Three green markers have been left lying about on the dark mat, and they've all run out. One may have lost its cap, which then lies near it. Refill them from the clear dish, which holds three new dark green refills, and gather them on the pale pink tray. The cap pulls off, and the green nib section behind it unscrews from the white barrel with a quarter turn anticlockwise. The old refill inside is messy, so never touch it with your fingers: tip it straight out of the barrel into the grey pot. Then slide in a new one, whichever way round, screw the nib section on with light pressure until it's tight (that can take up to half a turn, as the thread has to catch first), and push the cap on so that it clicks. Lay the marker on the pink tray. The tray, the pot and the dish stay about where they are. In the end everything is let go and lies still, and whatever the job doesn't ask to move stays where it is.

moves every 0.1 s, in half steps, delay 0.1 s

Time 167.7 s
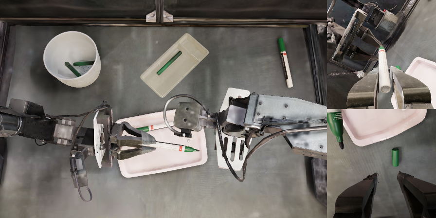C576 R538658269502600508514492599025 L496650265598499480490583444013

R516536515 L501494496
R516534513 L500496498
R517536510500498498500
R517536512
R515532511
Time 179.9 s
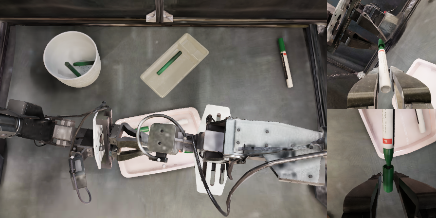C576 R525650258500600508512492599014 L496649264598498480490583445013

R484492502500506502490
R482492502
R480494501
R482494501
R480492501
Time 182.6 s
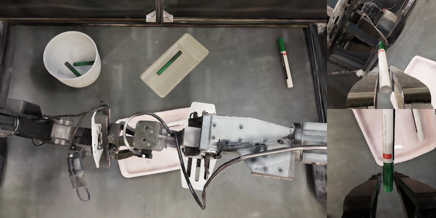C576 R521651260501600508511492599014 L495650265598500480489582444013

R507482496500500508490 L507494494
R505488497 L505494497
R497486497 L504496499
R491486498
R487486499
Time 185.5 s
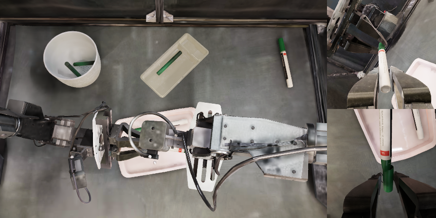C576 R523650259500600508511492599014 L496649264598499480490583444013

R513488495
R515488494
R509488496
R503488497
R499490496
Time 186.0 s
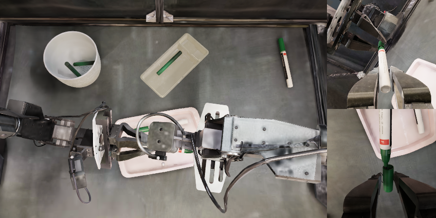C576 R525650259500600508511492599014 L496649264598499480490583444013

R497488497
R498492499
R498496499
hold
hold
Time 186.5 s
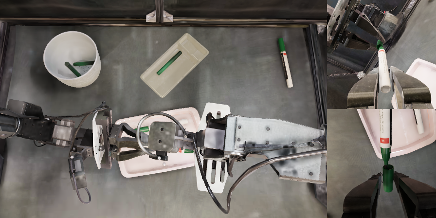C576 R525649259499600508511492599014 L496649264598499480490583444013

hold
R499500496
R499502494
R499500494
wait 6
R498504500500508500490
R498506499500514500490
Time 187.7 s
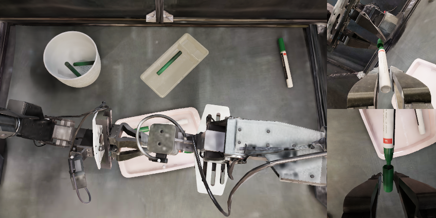C576 R525649258498600508512492599014 L496649264598499480490583444013

R496506501500512498490
R494504500
R490506502
R484504502
R484504502
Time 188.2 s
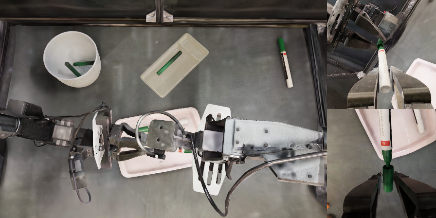C576 R524649258499600508517492598014 L496649264598499480490583444013

R484504502
R490506502
R492504502
R496504501
R496504501
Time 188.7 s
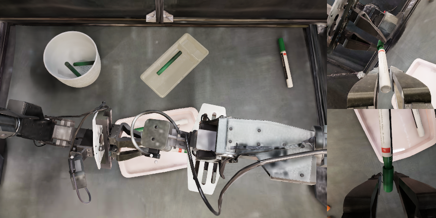C576 R522649258499600508517492598014 L496649264598499480490583444013

R496504501
R496504501
R496504501
hold
hold
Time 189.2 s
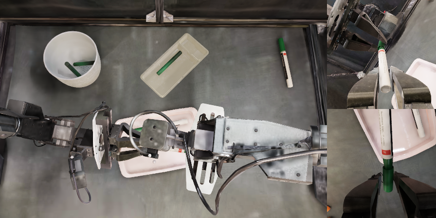C576 R522649259499600508517492598014 L496649264598499480490583444013

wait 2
R498500500
R494500501
R492500502
R490500501
R490500502
R490500501
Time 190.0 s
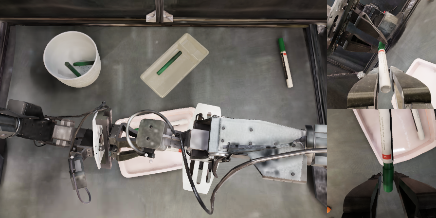C576 R520650259500600508517492598014 L496649264598499480490583445013

R488500503
R484498504
R478496503
R481500505
R484498504
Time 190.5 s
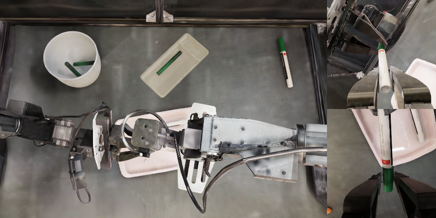C576 R519650259502600508517492598014 L495650264598499479489583445013

R486498503
R488498503 L502496501
R486494501501498506490 L502496501
R488496501501498506490 L502498501
R486494501501500506490 L502498501
R488494501501500506490 L502496501
R488496501501500506490
R488496501 L502496501
R487496499 L502496501
R487496499 L502496500500500498520
R487496499 L502496501500500498520
R488496501 L502496501500500498516
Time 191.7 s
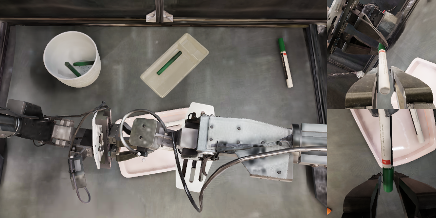C576 R517650259499600508517492598014 L495649264598499480490582444030

hold
hold
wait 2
L474502502
L447502509
R518514499500494500490 L423504513
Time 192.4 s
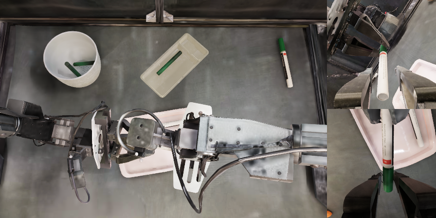C576 R516650259499600509517492598014 L493649264598498479490582444031

R535528499500490500490 L415500515
R522548507500480500490 L433478494502492500500
R501558512500474500490 L452458475506488499500
R484572518500472500490 L466448455508488500500
R482582519499470496490 L469450450509488502500
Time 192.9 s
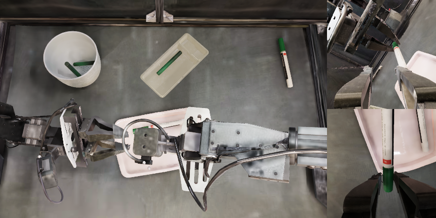C576 R517660260497600509501491600014 L481643264599497486495584446031

R486580518499472496490 L468452454507486502500
R488576517500474498490 L467452459504486501500
R493548512500486500490 L474474471500492502500
R498532509 L478478477499494502500
R502526508 L479482481499494504500
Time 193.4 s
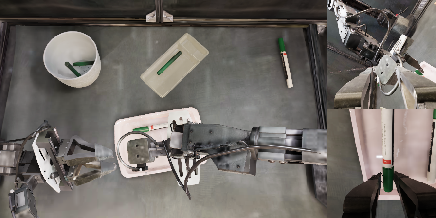C576 R514673262497600509485491598014 L477632255600495494501585448031

R506528507 L479478472499496504500
R506518507 L482492480
R508512506 L484494487497498505500
R508512506 L485498489497498505500
R508510506 L486496487495498505500
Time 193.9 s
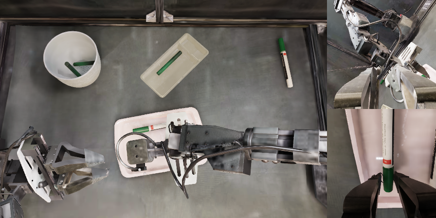C576 R514676262497600509485491598014 L474627252600495496502584446031

R510510506 L488498485497500505500
R510508506 L489500488497500505500
R510510506 L489500490497498505500
R510510506 L489500488
R510510506 L489506490
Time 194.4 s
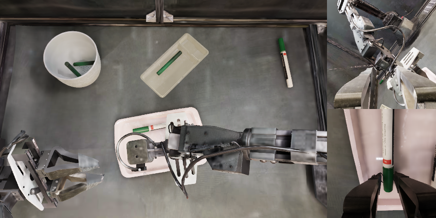C576 R514677262497600509485491598014 L473624249600496497502582443031

R510506506 L492510494
R510504506 L495512497
R510504506500500498514 L495512497
R508502506500500498508 L495512497
R507504504500500498506 L495512497
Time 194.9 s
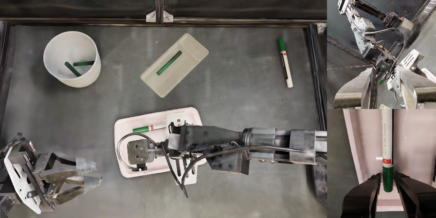C576 R514678263497600509484491598023 L473624249600496498502582443031

R505502505 L496510499
L498506499
L500504498
hold
hold
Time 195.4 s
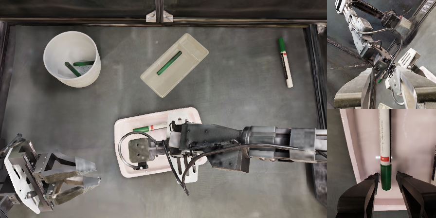C576 R515678263498600509484491598022 L472625249600497497500582443031

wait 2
R505474505498498500500 L508520515504502499500
R511446512500496500500 L516538531508502498500
R526440531500482502508 L520548548508500498500
R538446546501470504508 L523548550506502499500
R548466558501464504505 L526546545501506498500
R553478561501464504500 L528542547497508497500
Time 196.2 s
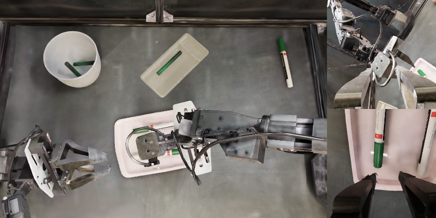C576 R523670271497600508464492593029 L476638257600499493497586448031

R554486561500466502500 L529540548493510496500
R554486561499466502500 L526542547491512496500
R552488559499466502500 L526540547491512496500
R554490561500468502500 L526542547491514498500
R554490559501468504500 L518524532495510497500
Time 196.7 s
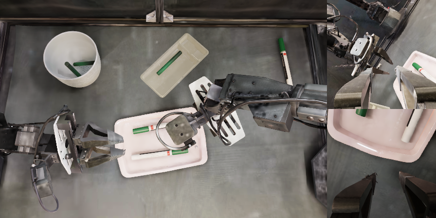C576 R535669284495600506441492581029 L481648265599499485492583444031

R554490559501468504500 L509506520
R556490558500470502500 L506492509
R556490558500470502500 L505492505
R556492560500470500500 L505490505
R556492560500472502500 L503490505
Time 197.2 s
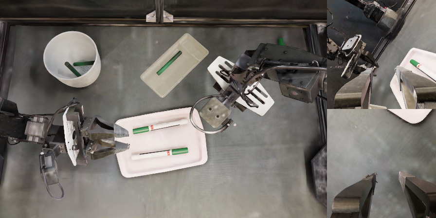C576 R547667298492600505422491562029 L482649267598499483491582444031

R558494558500472500500 L503492503
R558492558500472500500 L501494504
R556494558500470500500 L501496504
R558494558500470500500 L501496504
R556492560500470502500 L501496504
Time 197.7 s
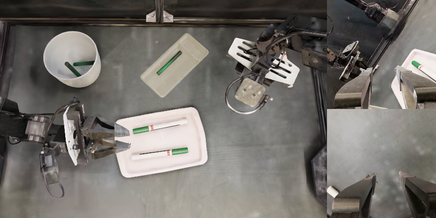C576 R560667311492600503409491541029 L482649267598498482492582444031

R555490562500470502500
R553492565500470500500
R553494563500470500500
R555496562500470500500
R554496561500470500500
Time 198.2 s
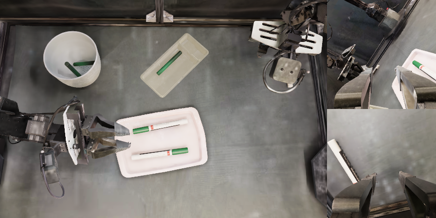C576 R573665326490600501401490513029 L482648267598497483492582444031

R535498543500480500500
R530502536498482500500
R527502532498480500500
R530502536500482500500
R524502531500488500500
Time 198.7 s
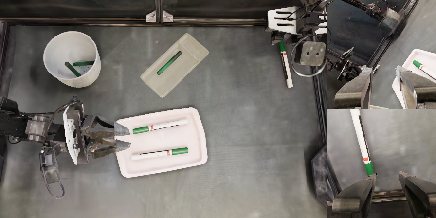C576 R580665334490600500401490497029 L482648267598498483492582444031

R514508521500488498500
R510514516500486498500
R509518512500486498500
R508514515500488500500
R507514513500490500500
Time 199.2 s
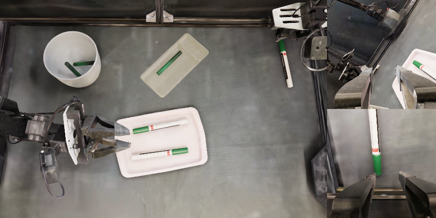C576 R582667336491600499401491488029 L482648267598498483492582444031

R507514513500490500500
R505514513500490500500
R504510509500494500500
R502504508
R500502506
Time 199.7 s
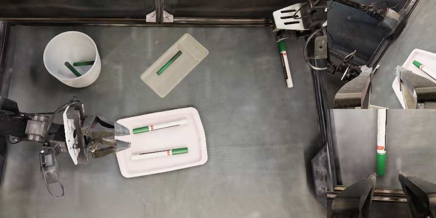C576 R584669338491600498402491482029 L482648267598498483492582444031

R499500504
R499500504
hold
R499502504
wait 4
R511520493500504500500
R519542487500508500500
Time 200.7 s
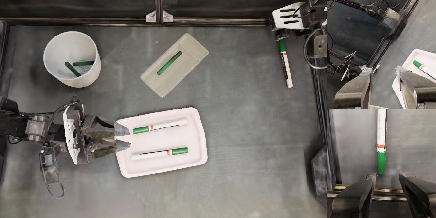C576 R584671338491600499402491483029 L482648267598498483492582444031

R519552485498508500500
R513546486
R505536488
R502526491
R502518491
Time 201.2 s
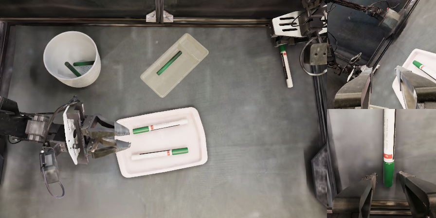C576 R586678338490600499402490485029 L482648267598498483492582444031

R504512491
R502508491500500498470
R502506491500500498470
R502506491498500499483
R500504492498500499486
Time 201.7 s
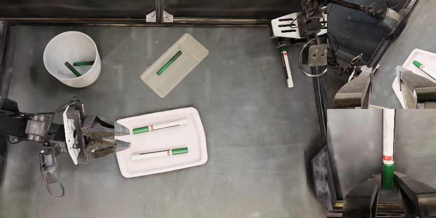C576 R586679338490600500401490486014 L482648267598497483492582444031

R502504491498500499486
R500504492498500500486
R496474491
R493446489498502499490
R478434477500518500490
R462432472504532501490
R450446457504540501490
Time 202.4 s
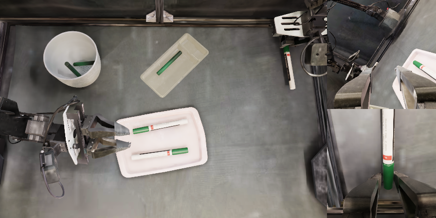C576 R583670333491600499400491501014 L482648267598497483492582444031

R447458443502542501490
R445468438502542500490
R444468434502540500490
R460478456502524501490
R462478456500524502490
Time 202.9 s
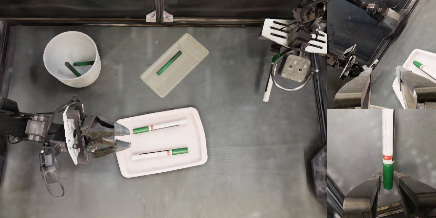C576 R574665321491600502405491528014 L482648267598497483492582444031

R459478451500532502490
R463480460500524502490
R459480453500524502490
R456478447500532502490
R463480458502522501490
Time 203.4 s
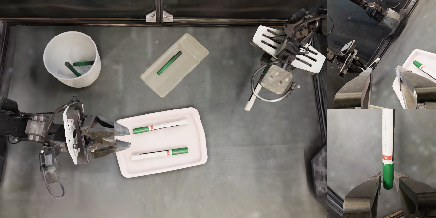C576 R566662310492600504415491553014 L482648267598497483492582444031

R457480453500520502490
R456478449500530502490
R465482457500522502490
R459482453502522501490
R456480447500530502490
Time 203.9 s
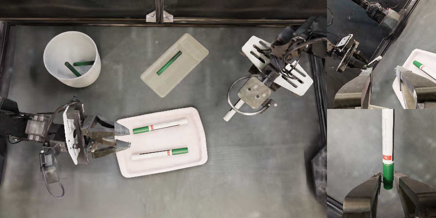C576 R559659300494600505429492570014 L482648267598497483492582444031

R462482456500520502490
R460480454500520502490
R454476450500530502490
R457478461503520503490
R452474458503520505490
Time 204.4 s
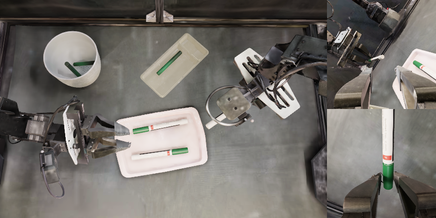C576 R552656289496600506444493582014 L482648267598497483492582444031

R449472453503530505490
R456476464503522505490
R452474456503520505490
R447470452503530503490
R455474460501522504490
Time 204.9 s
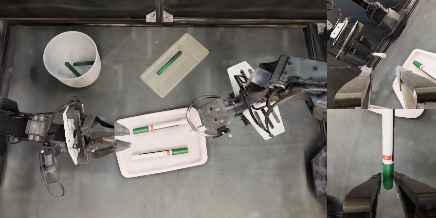C576 R545653279498600507464492593014 L482648267598497483492582444031

R452476456501522504490
R448478451501532504490
R457482459501522504490
R451480453501522504490
R448476449501532504490
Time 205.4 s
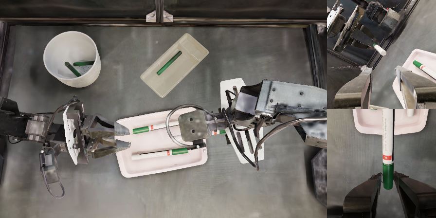C576 R538650270499600508482492598014 L482648267598497483492582444031

R455480460501524504490
R453484462501522504490
R453486469501526504490
R450486467501524504490
R463488476501512504490
